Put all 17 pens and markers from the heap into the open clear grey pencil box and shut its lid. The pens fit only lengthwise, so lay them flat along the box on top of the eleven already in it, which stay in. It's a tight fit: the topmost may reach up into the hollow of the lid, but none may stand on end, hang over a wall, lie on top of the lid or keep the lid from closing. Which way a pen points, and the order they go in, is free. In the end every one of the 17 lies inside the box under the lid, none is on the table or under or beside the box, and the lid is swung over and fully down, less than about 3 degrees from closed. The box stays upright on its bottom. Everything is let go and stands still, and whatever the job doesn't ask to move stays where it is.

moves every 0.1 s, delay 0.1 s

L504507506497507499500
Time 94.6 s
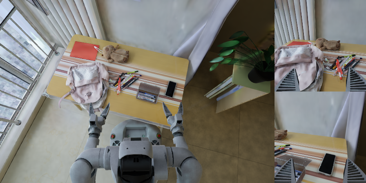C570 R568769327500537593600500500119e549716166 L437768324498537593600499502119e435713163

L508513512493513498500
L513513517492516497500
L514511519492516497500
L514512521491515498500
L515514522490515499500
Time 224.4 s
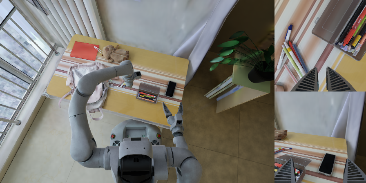C570 R568769327500537593600500500119e549716166 L489802370503600504533502406021e443668318

L475503518500480499500
L476503518500480499500
L476506518499480499500e502506501
L479508516499482499500e506506501
L487504514501489499500
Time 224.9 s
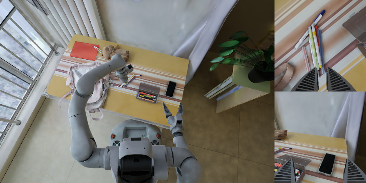C570 R568769327500537593600500500119e549716166 L476803380503600505566501425021e441673319

L492507509501493499500
L493509507500495499500
L494510506500495500500e511504501
L495508505500496500500e512502500
L498503508
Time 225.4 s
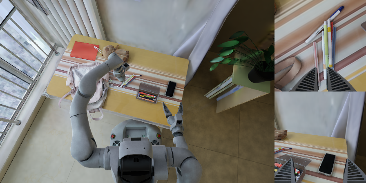C570 R568769327500537593600500500119e549716166 L472807383503600505573501431021e443675319

L499502506500498499500
L498504504
L497505504500498500500
L497505503
L497504503500498500500
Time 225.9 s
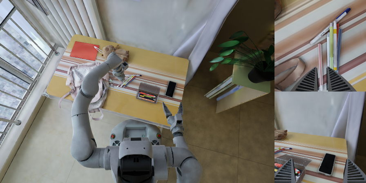C570 R568769327500537593600500500119e549716166 L470809386504600506575501434021e446676319

L498503502
L500502501
hold
hold
hold
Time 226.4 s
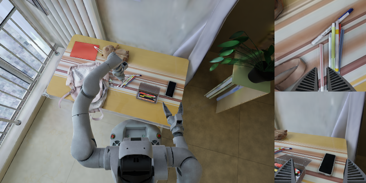C570 R568769327500537593600500500119e549716166 L470810386504600506576501435021e447678319

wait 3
L500503500
L500505500
L500506500
L500504500
L500504500
L500505500
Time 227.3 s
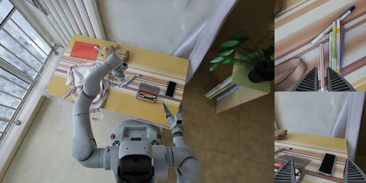C570 R568769327500537593600500500119e549716166 L470812386504600506576501435021e447679319

L500506500
L500505500
L501505500
L501505500
L500506500
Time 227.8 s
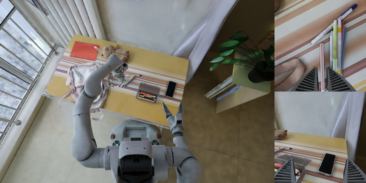C570 R568769327500537593600500500119e549716166 L470814386504600506576501435021e448681320

L500505500
L500504500
L501504500
L501503500
hold
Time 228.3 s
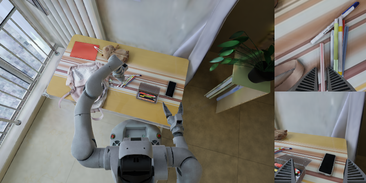C570 R568769327500537593600500500119e549716166 L470816386504600506576501435021e449682320

hold
hold
L500500500500499500485
L500500500500499500485
hold
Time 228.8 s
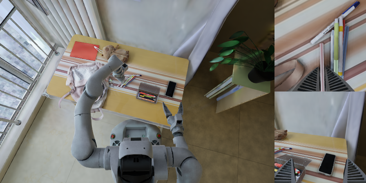C570 R568769327500537593600500500119e549716166 L470817386504600506576501435009e449683319

hold
hold
hold
L500494500500500500492
L500489500500500500492
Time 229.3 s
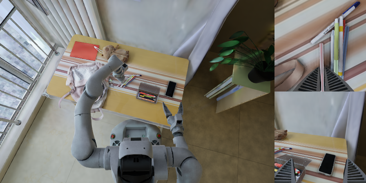C570 R568769327500537593600500500119e549716166 L470816386503600506576501435008e448681319

L500481500501500500493
L499477500
L498472501
L499469502
L499479502
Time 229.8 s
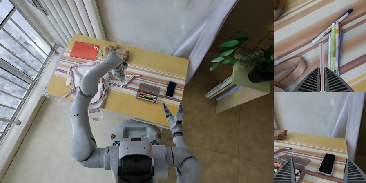C570 R568769327500537593600500500119e549716166 L470807386503600506576501435008e445676319

L499492502
hold
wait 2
L512499493500507500493
L524499486500513500493
L529499484500517500493
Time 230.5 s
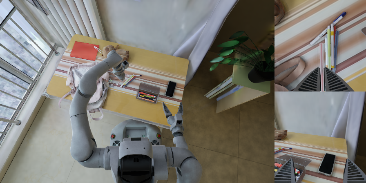C570 R568769327500537593600500500119e549716166 L473803384504600506573501431008e444672319

L530498484500519500493
L531498485500520500493
L531498485500520500493
L532498484500520500493
L532498484501520500493
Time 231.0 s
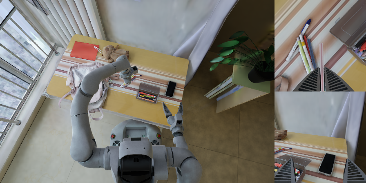C570 R568769327500537593600500500119e549716166 L488803376505600504546501411008e448668318

L532499484501520500493
L531499483500520500493
L531499483500520500493
L531499483500520500493
L531499483500521500493
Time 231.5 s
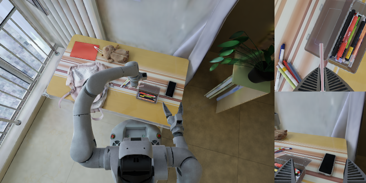C570 R568769327500537593600500500119e549716166 L505802367507600502510501401008e456665317

L531499483500521500493
L531499482500520500493e513501497
L531499482500520500493e512503497
L530503481499514500493
L527505483500508500493
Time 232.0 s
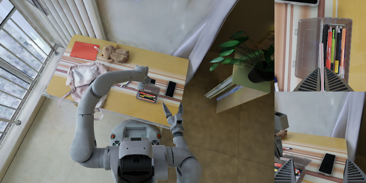C570 R568769327500537593600500500119e549716166 L518801360506600500480501402008e463665315

L522504488500505500493
L517503491500504500493
L509502495
L504503498
L501505501
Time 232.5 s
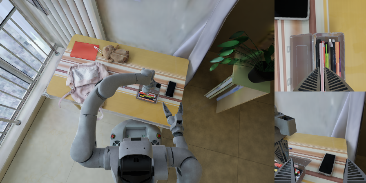C570 R568769327500537593600500500119e549716166 L526803355507600499473501404008e469667314

L500504501500500500514
L500502500500500500509
L500501501501501500507
hold
hold
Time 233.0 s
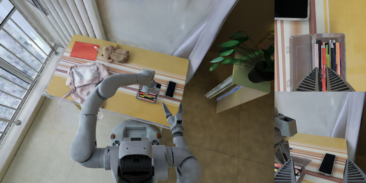C570 R568769327500537593600500500119e549716166 L527804355507600499473501404017e469668314

hold
L499497501
L499493501
L500488501
L500484500e493493501
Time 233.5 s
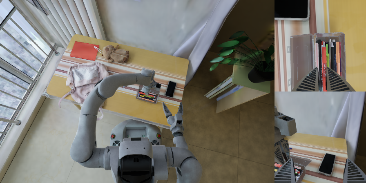C570 R568769327500537593600500500119e549716166 L527803355507600500472502404017e468667314

L500489499e493497502
L498498499
L499501497
L500500498
hold
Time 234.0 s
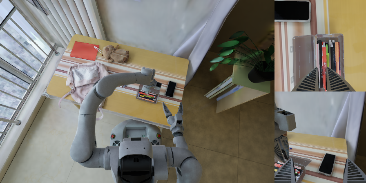C570 R568769327500537593600500500119e549716166 L527799355507600500472502404017e466665314

hold
L488501503499496500500
L476502507499493500500
L469502511500487501500
L467502511500482501500
L467502511499480501500
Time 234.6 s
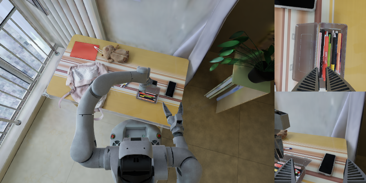C570 R568769327500537593600500500119e549716166 L518800358506600500485501401017e460665316

L466503511499480501500
L467503511500480501500e475509506
L466503511500480501500e475510505
L464506508498481501500
L465504509499481501500
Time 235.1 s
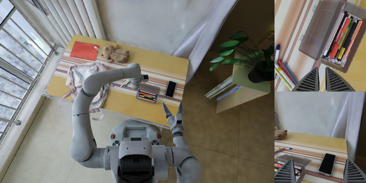C570 R568769327500537593600500500119e549716166 L502800364504600502520501402017e449668318

L466503511499480501500
L464504510499480502500
L465504511499480502500
L465504510499480501500e490500500
L466506510499481501500e492499500
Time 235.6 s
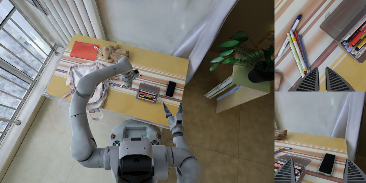C570 R568769327500537593600500500119e549716166 L485802368501600501552500414017e441672319

L471503516501483501500
L480503510501488500500
L484508504500493500500
L487510503499495500500e506498500
L489511503500495500500e510496500
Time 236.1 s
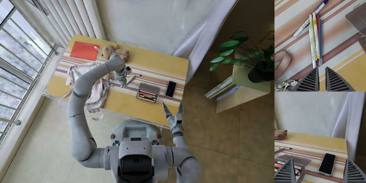C570 R568769327500537593600500500119e549716166 L473805372500600501569501428017e437673319

L497503509502497500500
L497502508501498500500
L496504504
L495505503500498500500
L496504503
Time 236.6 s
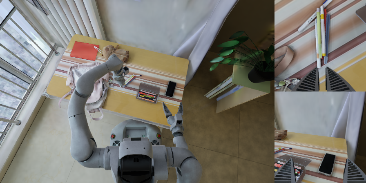C570 R568769327500537593600500500119e549716166 L470808374500600501572501431017e440673319

L496504503500498500500e507497500
L496505502e508496500
L501500505
L503499503
L502499501
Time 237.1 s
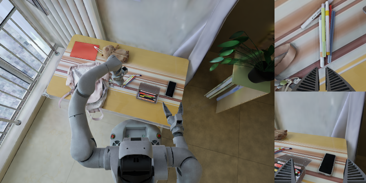C570 R568769327500537593600500500119e549716166 L467810374499600501573501432017e442673319

L502499501
hold
hold
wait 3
L500502501
L500505501
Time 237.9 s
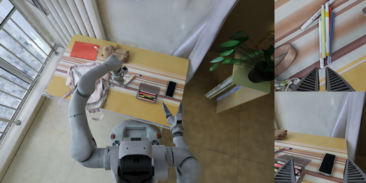C570 R568769327500537593600500500119e549716166 L468810375500600501574501432017e442673319

L500506501
L499506501
L498506501
L498506501
L499507501e508501500
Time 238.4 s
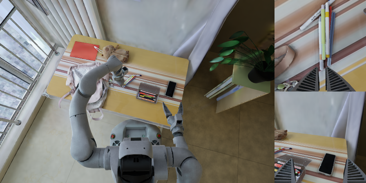C570 R568769327500537593600500500119e549716166 L468812375500600501574500433017e443674319

L499506501e509500500
L503503503
L501504502
L500506500
L499505500
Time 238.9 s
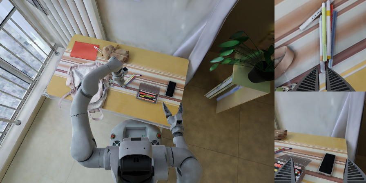C570 R568769327500537593600500500119e549716166 L468815376500600501574500433017e446675319

L499505500
L498506500
L498504500
L498502501
L498501501
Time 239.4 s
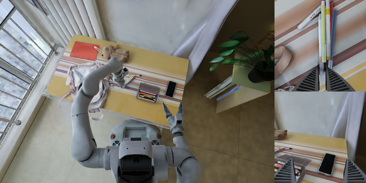C570 R568769327500537593600500500119e549716166 L469816375500600501574500433017e447677319

L498501500
L497501500
L497501500
L498501500
hold
hold
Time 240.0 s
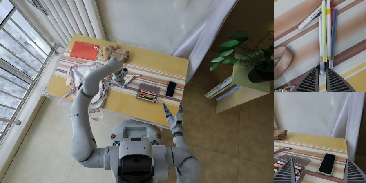C570 R568769327500537593600500500119e549716166 L468817375500600501574500433017e447677319

hold
L500500500501500500490
L500500500501500500490
L502499500
L502499500
L502500500
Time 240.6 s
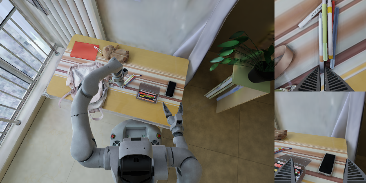C570 R568769327500537593600500500119e549716166 L467817375499600501574501432009e446676319

L502494500500499500491
L501488500500500500491
L498481501500500500491
L498477500
L499472499
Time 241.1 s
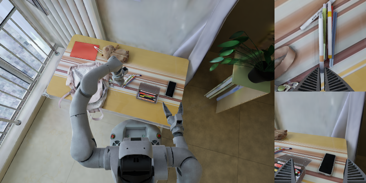C570 R568769327500537593600500500119e549716166 L468812376500600501574501433009e445673319

L499469500
L498480501
L498493501
L498500499
L498500499
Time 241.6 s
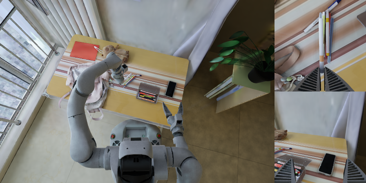C570 R568769327500537593600500500119e549716166 L468803376500600502574501433009e443667318

Le504499500
hold
hold
hold
hold
hold
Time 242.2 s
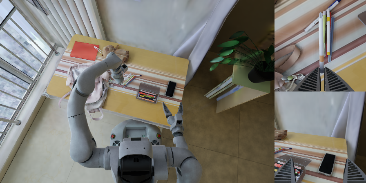C570 R568769327500537593600500500119e549716166 L468803376500600501574501433009e443666318

hold
hold
hold
L509500496500507500491
L519500493500513501492
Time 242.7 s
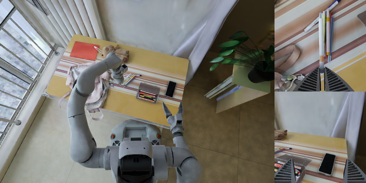C570 R568769327500537593600500500119e549716166 L469803375500600501572500430009e444666318

L523499493500517501492
L522499493500518500492
L521499493501519500492
L521498493501519501492
L522498493500518501492
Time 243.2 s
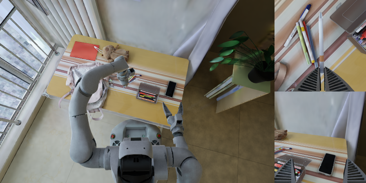C570 R568769327500537593600500500119e549716166 L481803370500600501547501412009e450663317

L522499493500518500492
L522499493501519500492
L522499493501519500492
L522498494501519500492
L522499494500519501492
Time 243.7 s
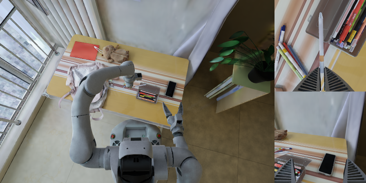C570 R568769327500537593600500500119e549716166 L491802367500600501519501402009e455661316

L522499493500518501492
L523499493501518500492e508500498
L521499494501519500492e506500499
L523500491500519500492
L524502491500514500492
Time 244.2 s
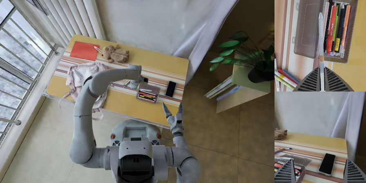C570 R568769327500537593600500500119e549716166 L503802362500600501482501402009e461660314

L522503492500509500492
L519503495501506500492
L514502497501504500492
L507504501
L503505503
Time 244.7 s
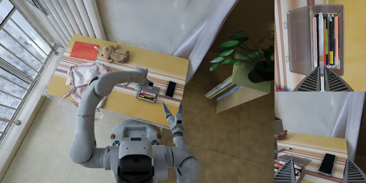C570 R568769327500537593600500500119e549716166 L510803359500600501473501404009e466661313

L501504502500501500514
L500501503500500500509
L499500503501500500507
L499500503
L499500503
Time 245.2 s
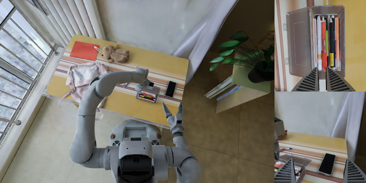C570 R568769327500537593600500500119e549716166 L511804359500600500472500404017e467662313

L499500504
L499496503
L499493503
L500488502
L501485500
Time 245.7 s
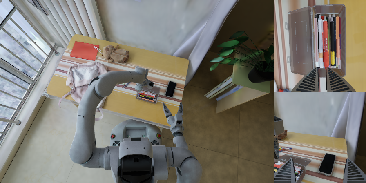C570 R568769327500537593600500500119e549716166 L511803360500600501472501404017e466661313

L500490499e494496501
L500496498e495500502
L499501497
L500501497
L500500498
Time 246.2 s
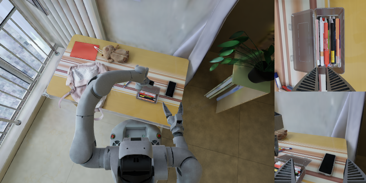C570 R568769327500537593600500500119e549716166 L511799360500600502472502404017e465659313

L500500498
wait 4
L493501504500495500500
L486502509500491500500
L483502512500485500500
L483502513500482499500
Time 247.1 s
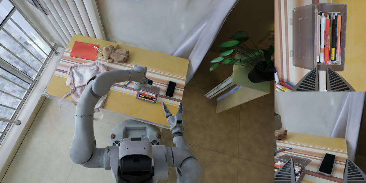C570 R568769327500537593600500500119e549716166 L506800362500600501483501401017e463660314

L484502512500481499500
L483503512500481499500
L483503512500481500500
L482503512500481500500
L483502512501481500500e486511505
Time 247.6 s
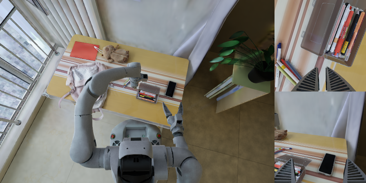C570 R568769327500537593600500500119e549716166 L498801367500600501516501401017e458664316

L482503512501481500500e486511505
L479505509499480500500
L481504510499480499500
L482504511500481499500
L481506511500481500500
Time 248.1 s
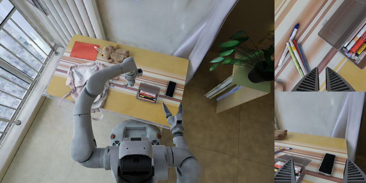C570 R568769327500537593600500500119e549716166 L491802372501600502545501411017e454668318

L482509510500481500500
L483512509500483500500
L488510505500489500500e506506500
L491509504500493500500e509503499
L496503511501495500500
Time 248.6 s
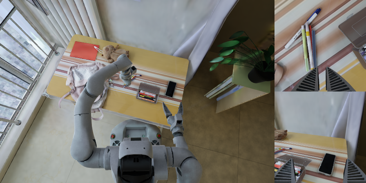C570 R568769327500537593600500500119e549716166 L483807376500600501567501426017e453674319

L496504509501495500500
L496506504500496500500
L496506502500497500500
L497505502500497500500
L497504502
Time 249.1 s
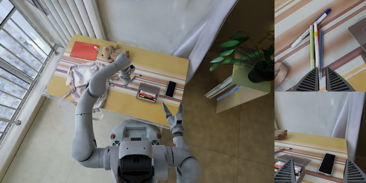C570 R568769327500537593600500500119e549716166 L481809378500600502572501430017e455676319

L497504502500497500500
L497504502
L498503501e507499499
Le506497499
L504496505
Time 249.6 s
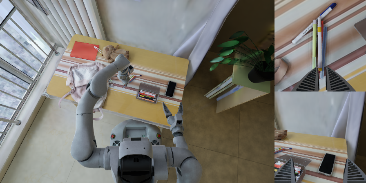C570 R568769327500537593600500500119e549716166 L478811378499600501574501432017e456677319

L503498503
L503499503
L503499503
L501499501
hold
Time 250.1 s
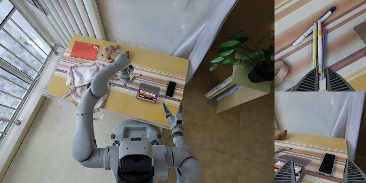C570 R568769327500537593600500500119e549716166 L479810379500600502574501432017e457677318

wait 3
L500502500
L500505501
L499506501
L499505500
L498505500
L498506501
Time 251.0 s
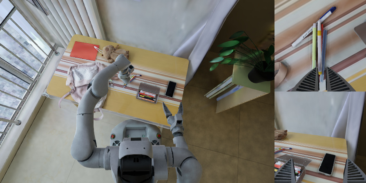C570 R568769327500537593600500500119e549716166 L480812379501600502574501433017e458678318

L498506501
L499504500
L499504500
L498505500
L498504500
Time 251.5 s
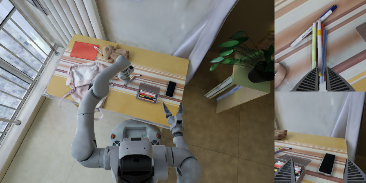C570 R568769327500537593600500500119e549716166 L480814379501600502574501433017e459679318

L498502501e505499499
L498501501e505498499
L502499501
hold
hold
